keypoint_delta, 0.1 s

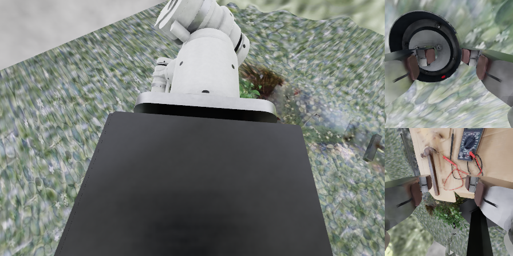R 506 361 -422, 35 91 24, -75 42 -51, 101. L -133 1215 711, 0 100 1, -18 1 -98, 61. Base. Head 95 62. Camera 1229, 0 88 47, 100 0 0

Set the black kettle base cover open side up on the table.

R500500500497501497503498502 L499496498501501503499501494 B500500500 E499500
